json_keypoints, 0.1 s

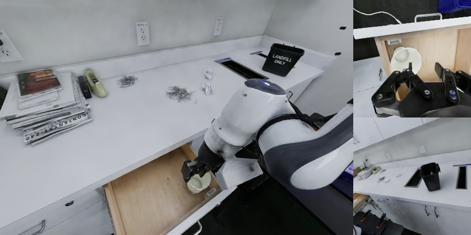R 551 -279 -13, 28 -5 -96, 94 -17 28, 58. Camera 731 -171 448, -44 -56 -70, -82 57 6
{"arm": {"points": [517.7, -273.5, 102.4, 514.2, -272.8, -23.7, 587.7, -285.9, -1.8]}}

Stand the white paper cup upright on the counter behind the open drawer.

{"arm": {"points": [481.4, -266.2, 118.3, 461.9, -264.3, -11.9, 565.5, -276.0, 17.5]}}
